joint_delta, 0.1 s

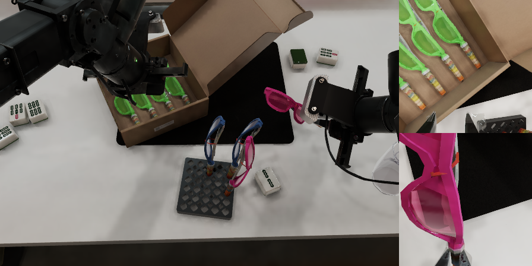R joints 1 100 62 -19 -28 -70, 413 -222 79, 45 47 -76, 89 -29 35, 9. L joints -25 116 104 -51 5 -17, 442 80 135, 32 -27 -91, -18 -96 22, 22. Camera 72 3 603, 51 -1 -86, -1 -100 0

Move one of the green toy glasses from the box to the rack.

R480432365641384541491 L500574629373455413499
